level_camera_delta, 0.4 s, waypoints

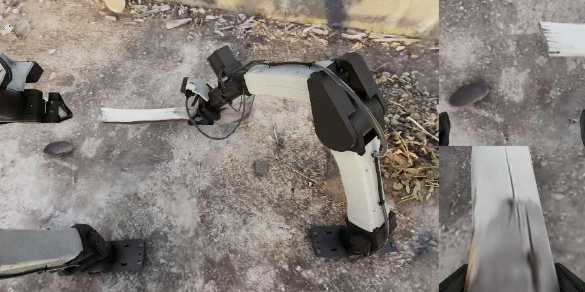R -85 559 402, -75 66 -7, 2 12 99, 61. L -417 427 309, 0 92 40, 100 -1 1, 97. Camera 617, 0 89 46, 100 1 0

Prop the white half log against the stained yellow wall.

R493457509506498510459 L500500500500500500501
